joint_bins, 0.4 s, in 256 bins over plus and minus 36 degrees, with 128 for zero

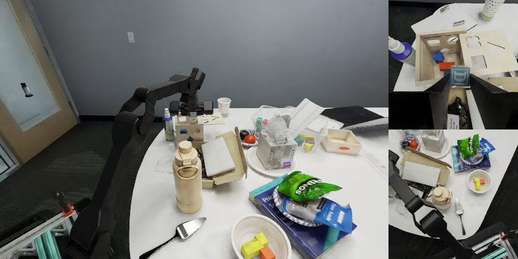R joints 17 134 128 -48 -14 -20, 553 210 194, 46 40 -79, 66 -75 1, 25. Camera 38 -328 573, 59 61 -52, 70 -71 -4

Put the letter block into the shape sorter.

140 137 136 132 126 129 0
